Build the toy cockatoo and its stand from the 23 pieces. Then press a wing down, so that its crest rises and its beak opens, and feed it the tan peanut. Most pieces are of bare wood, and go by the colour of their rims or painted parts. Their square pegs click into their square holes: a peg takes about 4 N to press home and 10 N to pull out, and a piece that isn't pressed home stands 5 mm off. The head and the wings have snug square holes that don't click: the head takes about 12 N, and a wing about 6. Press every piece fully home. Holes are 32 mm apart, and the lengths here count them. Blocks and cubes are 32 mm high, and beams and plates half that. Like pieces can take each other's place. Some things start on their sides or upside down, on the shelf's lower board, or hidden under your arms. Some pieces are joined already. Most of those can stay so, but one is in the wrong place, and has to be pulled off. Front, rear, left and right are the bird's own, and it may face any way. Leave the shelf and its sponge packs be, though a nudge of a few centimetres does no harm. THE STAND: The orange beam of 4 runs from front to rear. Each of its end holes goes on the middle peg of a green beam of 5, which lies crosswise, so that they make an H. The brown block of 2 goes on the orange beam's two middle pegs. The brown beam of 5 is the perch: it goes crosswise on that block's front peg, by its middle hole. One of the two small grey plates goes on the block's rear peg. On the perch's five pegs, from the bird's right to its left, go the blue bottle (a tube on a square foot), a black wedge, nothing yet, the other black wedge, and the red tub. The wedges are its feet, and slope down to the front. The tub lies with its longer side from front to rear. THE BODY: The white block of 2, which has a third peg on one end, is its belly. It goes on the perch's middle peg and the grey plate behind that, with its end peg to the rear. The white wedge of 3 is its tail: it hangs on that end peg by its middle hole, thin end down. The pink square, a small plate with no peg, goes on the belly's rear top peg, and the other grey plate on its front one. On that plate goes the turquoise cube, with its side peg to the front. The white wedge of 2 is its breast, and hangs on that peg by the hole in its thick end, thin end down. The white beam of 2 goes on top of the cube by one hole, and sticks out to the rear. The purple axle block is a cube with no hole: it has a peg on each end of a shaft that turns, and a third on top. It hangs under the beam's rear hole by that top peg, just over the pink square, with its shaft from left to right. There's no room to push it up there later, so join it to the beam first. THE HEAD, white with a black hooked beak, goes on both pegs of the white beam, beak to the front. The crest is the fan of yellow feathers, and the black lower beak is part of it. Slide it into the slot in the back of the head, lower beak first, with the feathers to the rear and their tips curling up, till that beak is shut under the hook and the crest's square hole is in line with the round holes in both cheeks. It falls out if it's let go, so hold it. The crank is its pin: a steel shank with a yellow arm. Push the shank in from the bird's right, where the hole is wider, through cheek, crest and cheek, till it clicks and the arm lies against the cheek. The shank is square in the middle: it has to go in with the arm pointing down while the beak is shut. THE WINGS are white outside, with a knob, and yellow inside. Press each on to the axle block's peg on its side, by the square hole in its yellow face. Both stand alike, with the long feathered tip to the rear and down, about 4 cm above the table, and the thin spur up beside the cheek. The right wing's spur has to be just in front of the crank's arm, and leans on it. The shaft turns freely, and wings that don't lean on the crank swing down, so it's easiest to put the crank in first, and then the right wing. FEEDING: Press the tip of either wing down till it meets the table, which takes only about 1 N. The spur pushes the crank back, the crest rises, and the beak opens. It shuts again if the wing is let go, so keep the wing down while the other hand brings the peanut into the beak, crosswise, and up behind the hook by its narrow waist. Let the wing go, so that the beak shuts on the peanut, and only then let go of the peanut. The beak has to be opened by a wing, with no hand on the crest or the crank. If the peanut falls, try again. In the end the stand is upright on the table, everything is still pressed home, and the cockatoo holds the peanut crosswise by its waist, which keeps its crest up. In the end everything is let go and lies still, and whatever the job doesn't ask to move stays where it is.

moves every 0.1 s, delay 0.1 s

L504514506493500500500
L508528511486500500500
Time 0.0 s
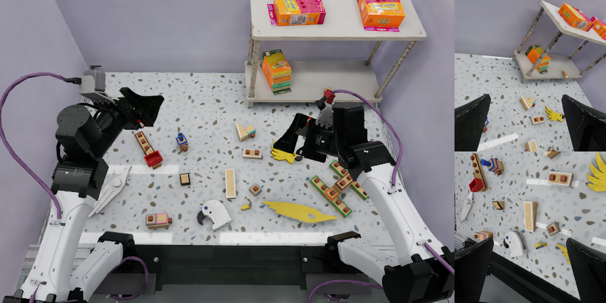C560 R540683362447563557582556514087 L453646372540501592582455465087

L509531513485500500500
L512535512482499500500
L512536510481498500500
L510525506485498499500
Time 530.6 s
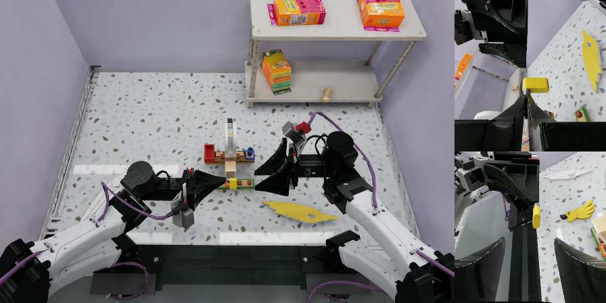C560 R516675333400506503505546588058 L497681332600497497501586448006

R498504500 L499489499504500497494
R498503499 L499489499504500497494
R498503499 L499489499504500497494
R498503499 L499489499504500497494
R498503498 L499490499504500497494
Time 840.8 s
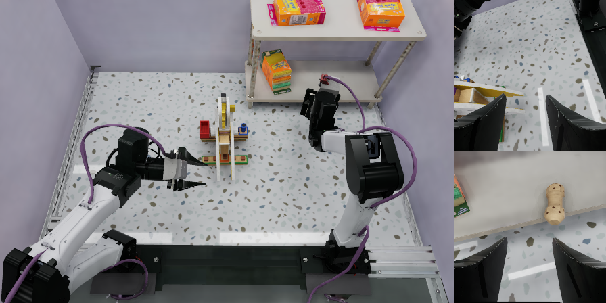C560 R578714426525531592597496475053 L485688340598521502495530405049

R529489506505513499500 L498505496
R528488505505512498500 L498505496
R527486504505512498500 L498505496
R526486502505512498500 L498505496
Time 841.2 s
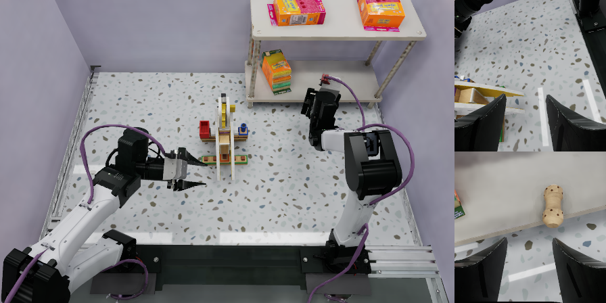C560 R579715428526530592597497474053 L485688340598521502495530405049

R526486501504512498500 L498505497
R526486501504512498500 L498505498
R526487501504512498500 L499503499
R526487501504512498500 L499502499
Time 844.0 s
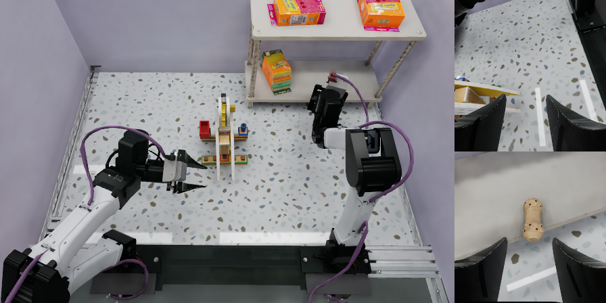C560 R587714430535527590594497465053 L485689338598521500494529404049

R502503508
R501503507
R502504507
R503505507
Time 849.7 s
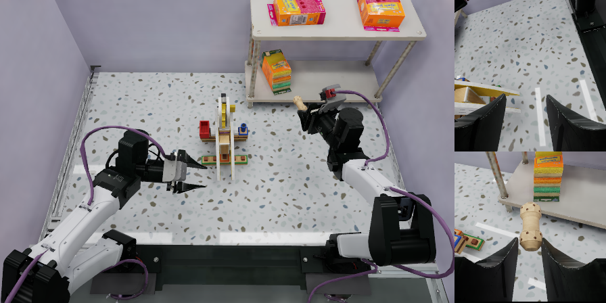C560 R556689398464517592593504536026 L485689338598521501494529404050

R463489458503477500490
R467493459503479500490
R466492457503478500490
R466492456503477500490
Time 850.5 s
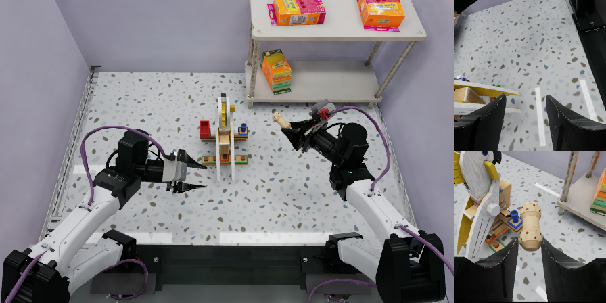C560 R540683378432508573573501568026 L485689338598521501494529404050

R471501456502477499490
R470502454503476498490
R475504460502479498490
R473506459502478498490
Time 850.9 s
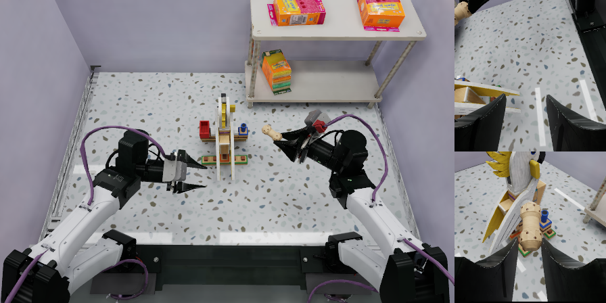C560 R532682367419506559558497581026 L485689338598521501494529404050

R472508458502477497490
R476509464501480497490
R474512463501479496490
R472515464500478496490
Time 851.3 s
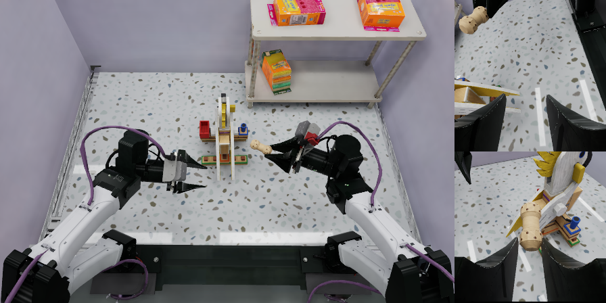C560 R525683357409506542542493591026 L485689338598521501494529404050

R476515468499481496490
R475519469498481496490
R477519472498482496490
R481517477498486496490
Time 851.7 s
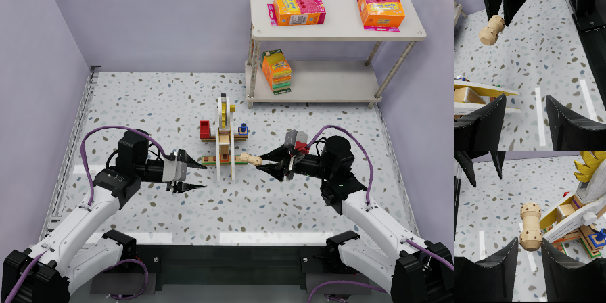C560 R518685349404508526525491596026 L485689338598521501494529404050

R480515478498487497490
R482510481499489497490
R482509482499489498490
R483507486500491498490
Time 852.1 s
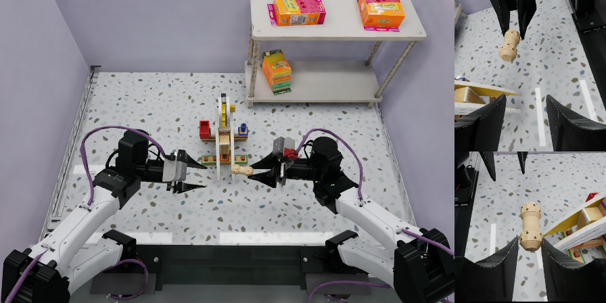C560 R513690344402511514513493599026 L485689338598521501494529404050

R486502489501493499490
R486498491502494500490
R488495493502496500490
R488493496502497501490
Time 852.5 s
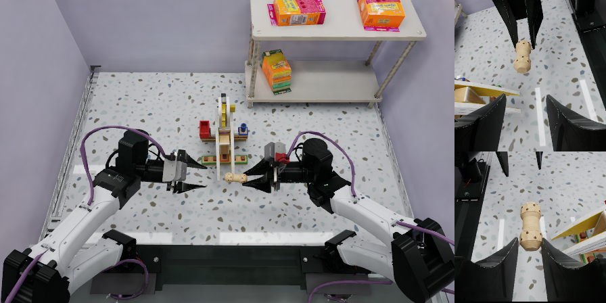C560 R509693340401514507506495600026 L485689338598521501494529404050

R488491498502498501490
R489491500
R490489501
R491488502503500501490
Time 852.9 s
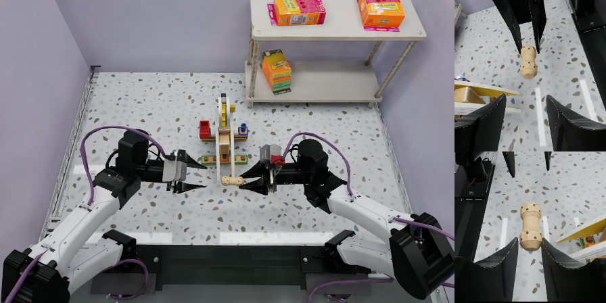C560 R507694339401514504503495600026 L485689338598521501494529404050

R493488502503500501490
R494489502
R495490502
R496491501
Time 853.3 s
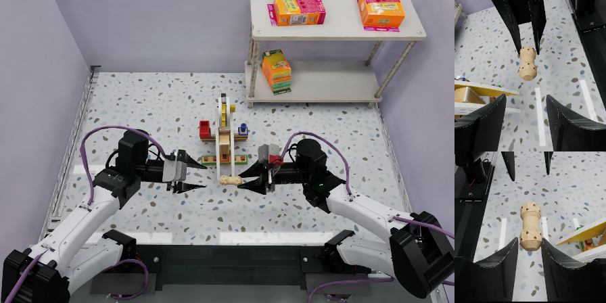C560 R506693339401514504503494600026 L485689338598521501494529404050

R496491501
R496491501
R496491501
R496491501
R496492501
R498496500
hold
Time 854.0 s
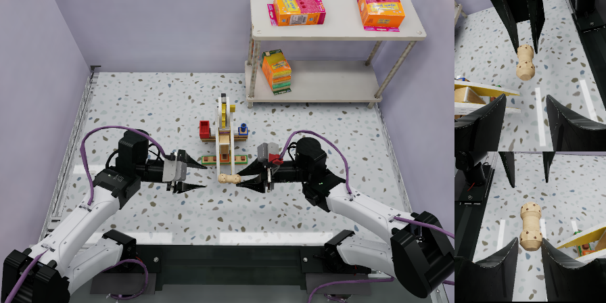C560 R505691339401513504503492600026 L485689338598521501494529404050

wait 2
L505501502
L510503503499498500500
L517504503
L521506504
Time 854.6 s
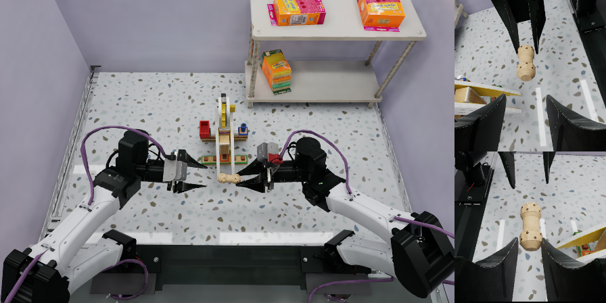C560 R505691339401513504503492600026 L485689338598521501495529404050

L519504505
L517502508500497500500
L514500508501497499500
L514500506501497499500
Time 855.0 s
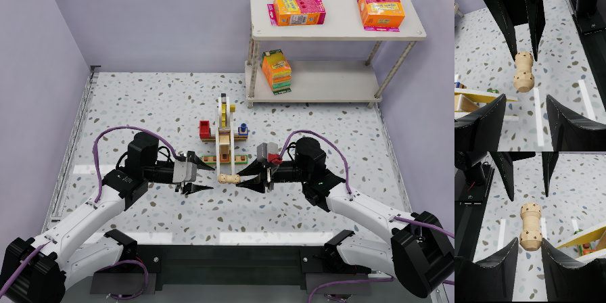C560 R505691339401513504503493600026 L490691338597522500494527404050

L513500505
L512501504
L512501505
L512501505
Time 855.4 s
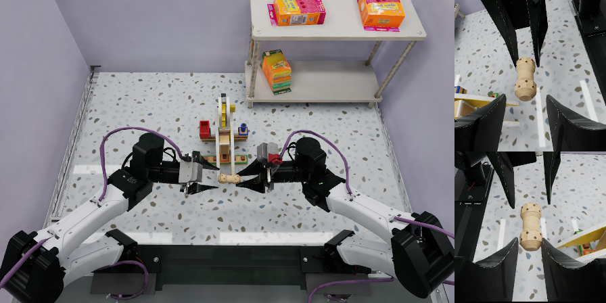C560 R505691339401513504503493600026 L493691339598522501495528404050

L510500504
L508499503
L505498503
L504498503
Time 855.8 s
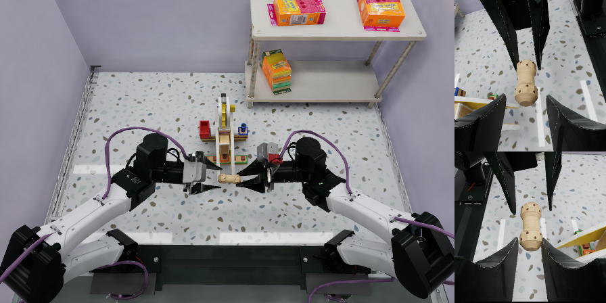C560 R505691339401513504503493600026 L495692339597522502495528404050

L504499502
L504499502
L504499502
L504499502
L504499502
L504499502
L504500502
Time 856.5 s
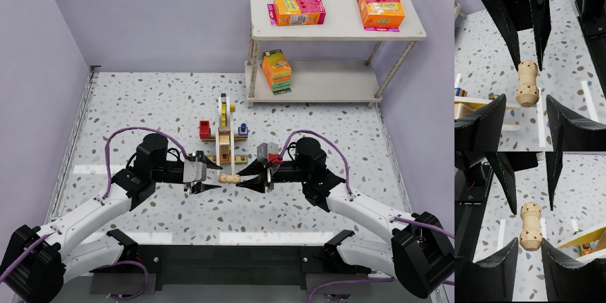C560 R505691339401513504503493600026 L495692339598522502496528404050

L502500501
hold
hold
hold
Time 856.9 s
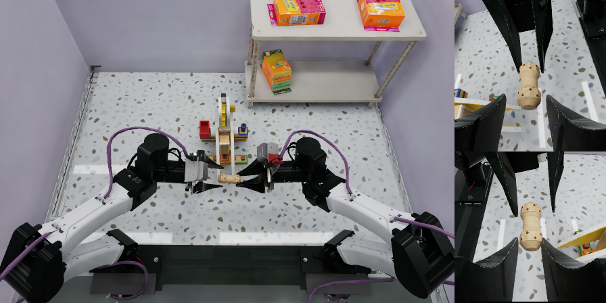C560 R505691339401513504503493600026 L496692340598522503497528404050

L501500498
L502501496500501500500
L502500496
L501499498
hold
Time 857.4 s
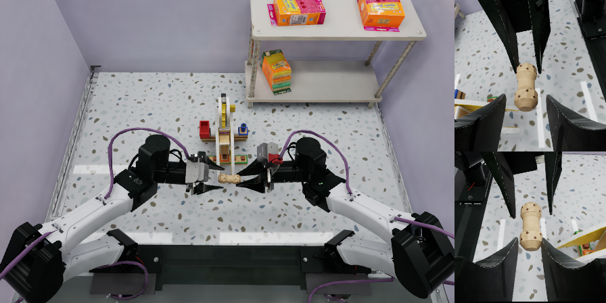C560 R505691339401513504503493600026 L496692339598522502496528404050

hold
L500499500500500499460
L500499500500500499460
L500499500500500499460
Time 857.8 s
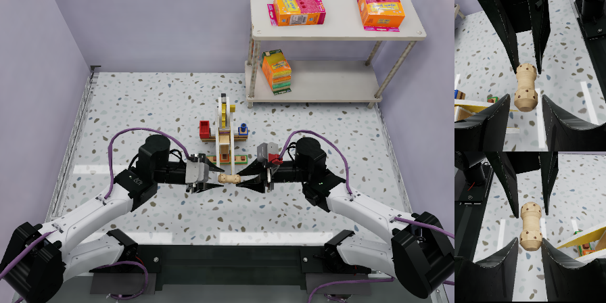C560 R505691339401513504503493600026 L496692339598522502496528404033

L500499499500500500474
L500499499500500500474
L500499500500500500474
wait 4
R500500500500500501518
R500500500500500501518
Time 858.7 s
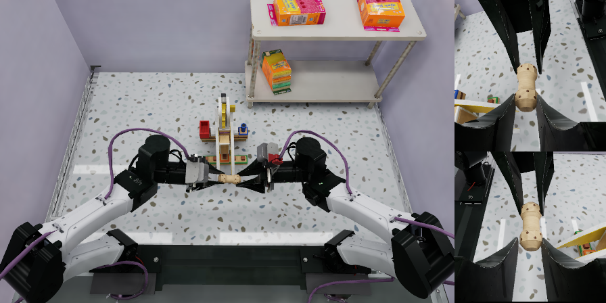C560 R505691339401513504503493600026 L496692339598521502496528404026

R500500500500500501517
hold
R500502500
R500503499
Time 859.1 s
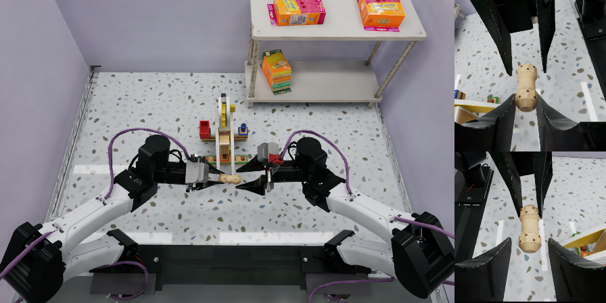C560 R504690339401512504503491600043 L496692339598521502496528404026

R501504499
R511503499
R520503499
R520503499498501498500
R522504496497499498500
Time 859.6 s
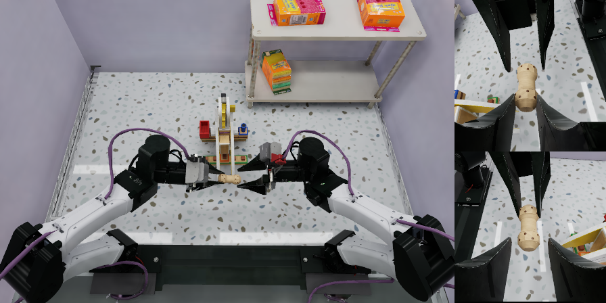C560 R507689340401511506505489599043 L496692339598521502496528404026

R519508492496497497500
R519509492495497497500
R518510493495497497500
R515510492495497497500
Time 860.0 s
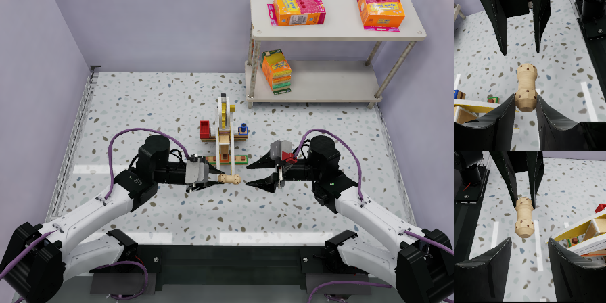C560 R512687341401511507506488599043 L496692339598522502496528404026

R513510492495496498500
R513509493495497498500
R513508493496497498500
R512507492496497498500
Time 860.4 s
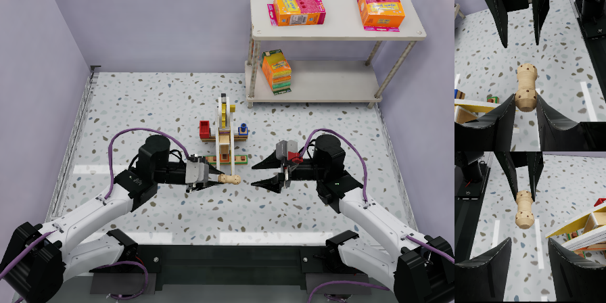C560 R515688341401512507506489599043 L496692339598522502496528404026

R509507492496497499500
R506506493496497499500
R504506494496497499500
R503507494496497499500
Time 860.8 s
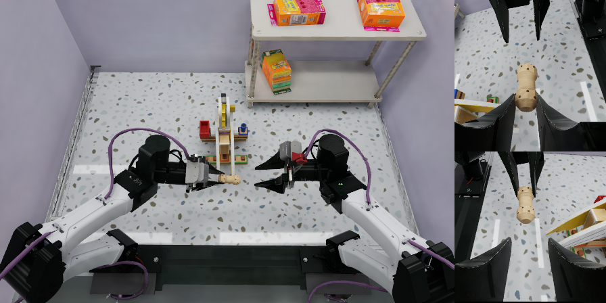C560 R517688340401512507505489599043 L496692339598522502496528404026

R503506495496497499500
R503506495496498499500
R503506496496498499500
R503506496496498499500
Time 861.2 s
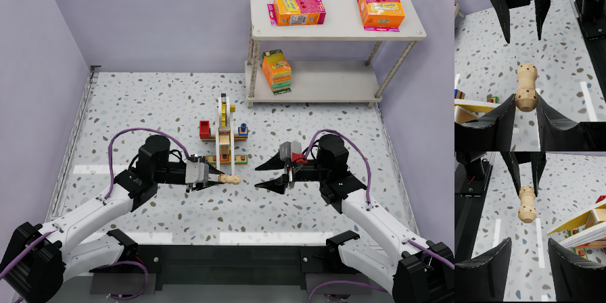C560 R517688340401512506505489599043 L496692339598522502496528404026

R503506496496498499500
R503506496496498499500
R503506496496498499500
R503506496496498499500
R502505496496498499500
R501504497497499499500
R500503498
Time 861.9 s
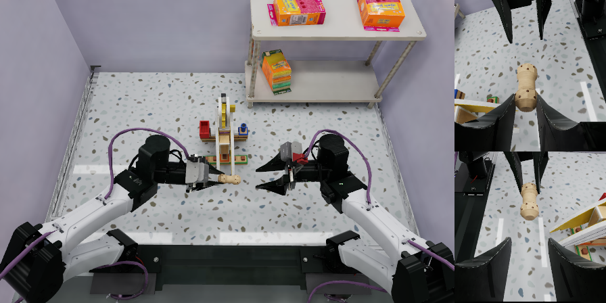C560 R518689339401513505503491600043 L496692339598522502496528404026

hold
hold
hold
R494507503504501497460 L499486507504500497490
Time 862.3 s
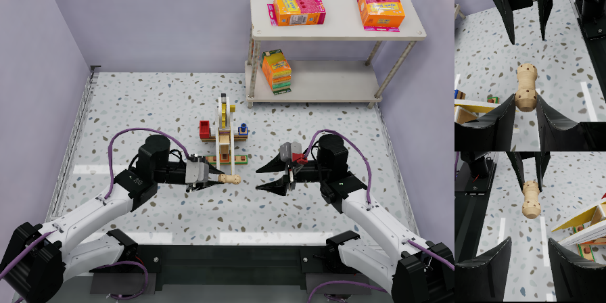C560 R518689339401513504503493600043 L496692339598522502496528404026

R488513506509502495460 L498473514507499495490
R483519510512503492468 L497462520511499493490
R482521512514504490500 L495457522513499492490
R484520516516506489500 L493458522513500492490
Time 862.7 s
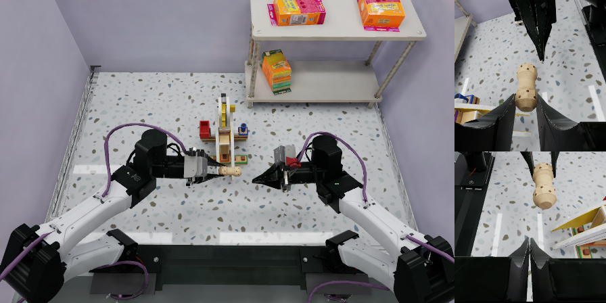C560 R515693339402517504501487599000 L497685343598517505499533406026

R486518518518507489500 L493458521514500492490
R487515518519507489500 L492457521516501493490
R489513518519507490500 L492458522517501493490
R490511519519507490500 L491460522516501494490
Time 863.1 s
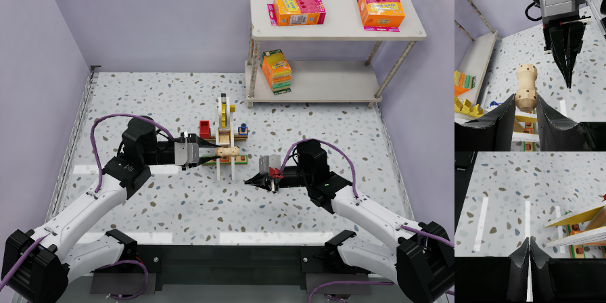C560 R510700340404527508501474597000 L494671349599509510505545411026

R491509519519507490500 L490464525516500495490
R491507519520506490500 L489465526517499496490
R491504519520506491500 L489466528518499497490
R491502520519505492500 L488470533518499498490
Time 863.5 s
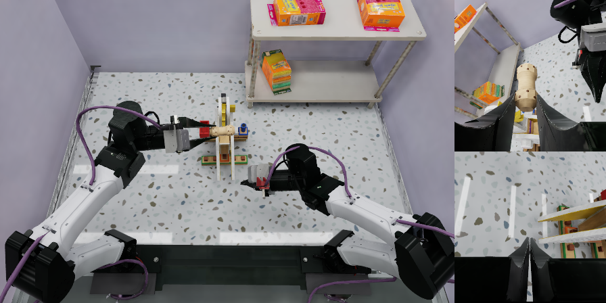C560 R508706342407535514499461592000 L491659357599501513510557418026

R491500521518505493500 L488475537518498499490
R490497521517504494500 L488480540517498500490
R488496522517504496500 L488488543516497501490
R485494523516503498500 L489493546516497501490
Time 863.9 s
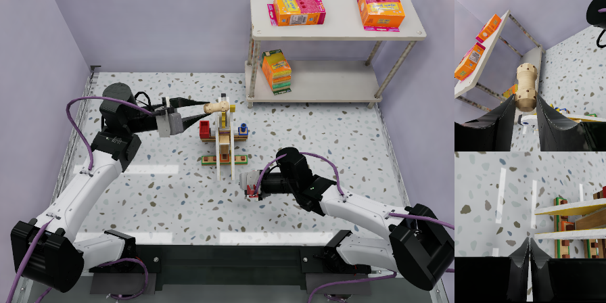C560 R506711344412543519495451587000 L488650367599497516513569429026

R484495523515503499500 L489498548516496502490
R485494523513503501500 L489504549515496502490
R485491521512502503500 L489507550515495503490
R485489520511502504500 L489508549515495503490
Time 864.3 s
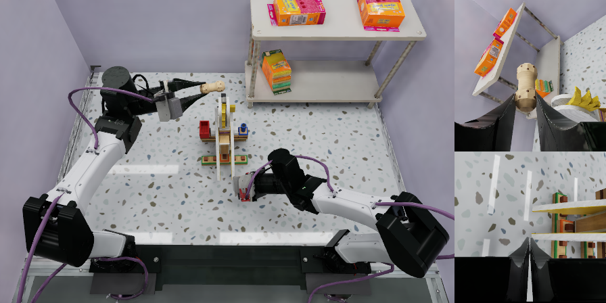C560 R505716347415547522492446584000 L486648381598496519515577438026

R486487518510502505500 L489512549515495503490
R487486516509502505500 L489516549515495504490
R487485515508502505500 L488518548514495504490
R488485513507502505500 L488521547514495504490
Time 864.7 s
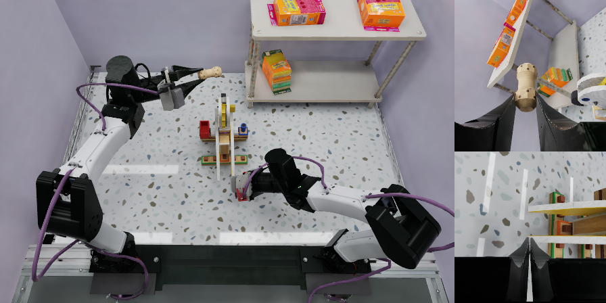C560 R503718350415546524493443582000 L483652395597497524516584448026

R489486512507502504500 L487523546515495504490
R489484511507501504500 L487525545516495505490
R490484510506501504500 L487530543517496505490
R490483510506501504500 L488533540518497506490
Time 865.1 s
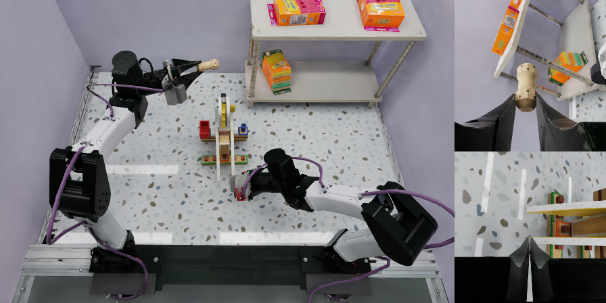C560 R503719350415546525493443582000 L481658408596497527514589457026

R491483510506501505500 L489534537518497506490
R491483509506501505500 L493540527519500506490
R491484509506501504500 L496543518520503506490
R491485508505502504500 L499545510520505506490
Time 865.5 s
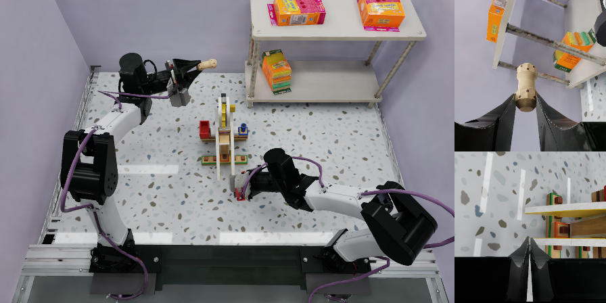C560 R502719351414545525493442581000 L480669418596498528511595470026

R492485508505502504500 L501542502516505506490
R492485508505502504500 L501538495513505505490
R492485508505501504500 L502535489510505504490
R492485508505501504500 L504534487508505503490
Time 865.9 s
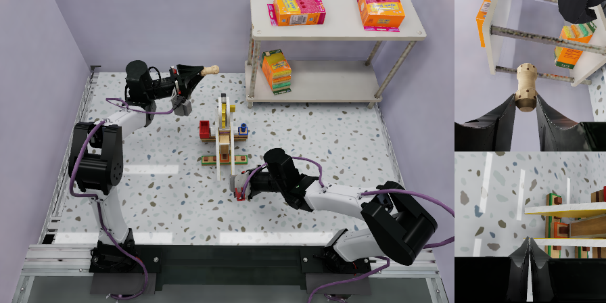C560 R502718351414545525493442581000 L481677420597498524505599485026

R492485508505501504500 L505538487506505503490
R492485508505501504500 L506541487505505504490
R492485508505501504500 L509538486504505503490
R492486508505501504500 L512535484503506503490
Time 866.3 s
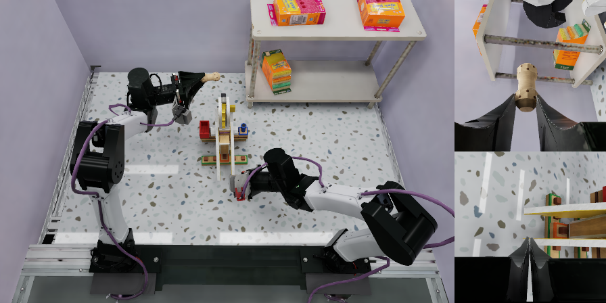C560 R502718351414545525493441581000 L482682418598499521503600493026

R494489506504501503500 L513533482502505502490
R497495503 L512532482502505502490
R499498501 L512531482501504502490
R499499501 L511528485500504502490
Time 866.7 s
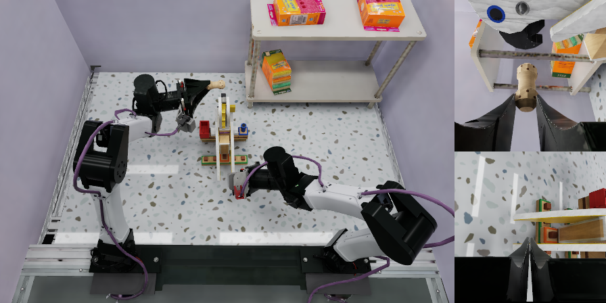C560 R500715353413541527495438578000 L486685414599499517501600498026

L509525486500503502490
L506524489
L505524490
L505522491497501501490
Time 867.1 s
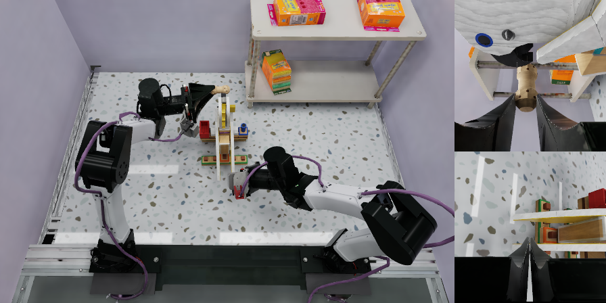C560 R500715353413541527495438578000 L489687411599499514501600500026

L505521492497500501490
L505521492497500501490
L504521493497500501490
L502520494497499502490
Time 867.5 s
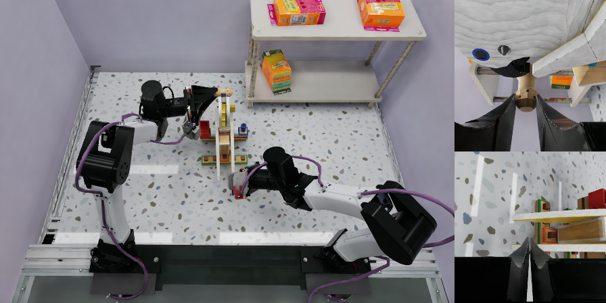C560 R500715353413541528495438578000 L491688409599499512501600501026

L501520496496499502490
L499520497496498502490
L498520497496498502490
L498520497495498501490
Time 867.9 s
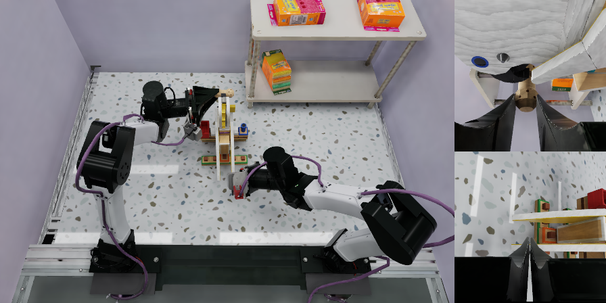C560 R500715353413541528496438578000 L492688409599499511501600502026

L498520497495498501490
L498519497495499501490
L498518498495499501490
L498518498495499501490
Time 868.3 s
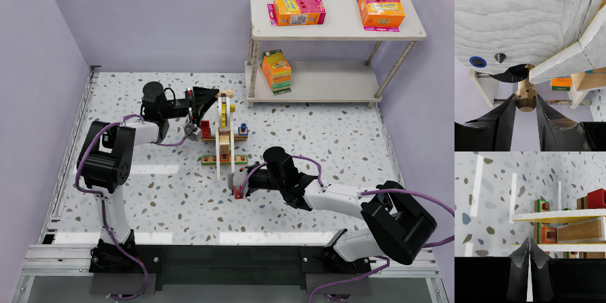C560 R500715353413541528496438578000 L492688408599499511501600502026

L498518497495499501490
L498518498495499501490
L498518498495499501490
L498518498495499501490
L498518498495499501490
L498518498495499501490
L498517498496499501490
L499514499496499501490
L499509500
L499505501
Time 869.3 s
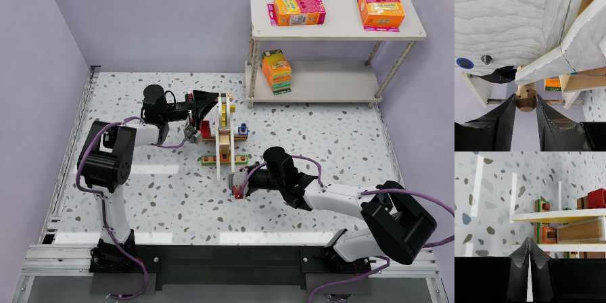C560 R500715353413541528496438578000 L492691408599500512500600499026

L499505501
L499505501
L499505501
L499505500
L499504500
L499504500
L499504501
L500504501
L500504501
L500504501
L499504501
L500504500
L500503500
L499503500
L499503500
R500510506 L500504499500499500490
R500519513499499500500 L499505497
R500523515 L500504496
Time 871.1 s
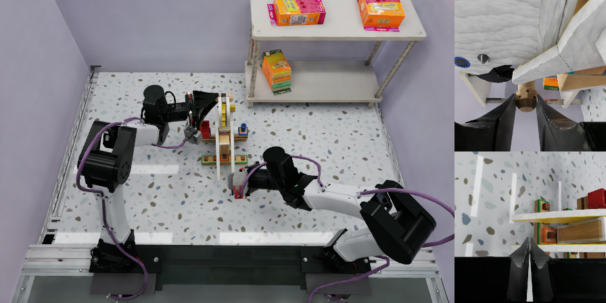C560 R500716353413541528495438578000 L492692408599500513500600498026

R500519514 L500502495
R500508514503498502500 L501499496
R498504513504497503500 L501497495
R499506515504498502500 L501495495
